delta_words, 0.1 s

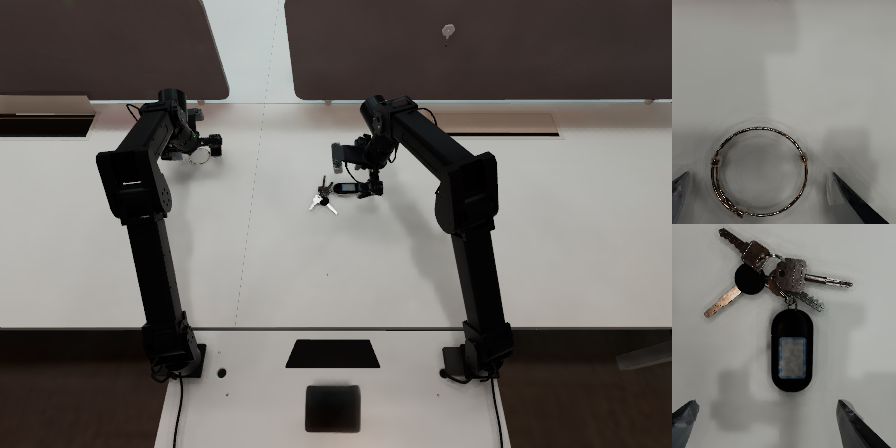R 59 775 566, -33 94 -2, -5 1 100, 87. L -389 826 690, -4 95 32, 99 1 11, 87. Camera 838, 0 87 49, 100 0 0

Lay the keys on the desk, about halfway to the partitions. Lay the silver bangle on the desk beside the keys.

R right 39 up 31 near 30 tipaway 0 open 1 L down 3 tipaway 0 open 1
